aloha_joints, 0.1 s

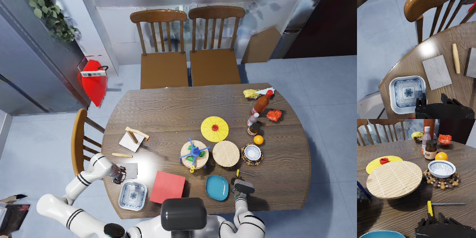R joints -42 109 -120 -111 -22 32 49, 245 -348 36, 67 -22 -71, -34 -94 -2, 22. L joints -34 -62 112 107 100 94 62, 270 295 170, 0 0 -100, 94 -33 0, 42. Camera 71 -10 1302, 42 -1 -91, -5 -100 -2
[-0.589, -1.081, 1.957, 1.861, 1.740, 1.640, 1.088, 0.65, -0.736, 1.895, -2.090, -1.941, -0.376, 0.550, 0.849, 0.34]

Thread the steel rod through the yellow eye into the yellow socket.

[-0.589, -1.081, 1.957, 1.861, 1.740, 1.640, 1.088, 0.65, -0.646, 1.913, -2.060, -1.845, -0.356, 0.532, 0.859, 0.34]
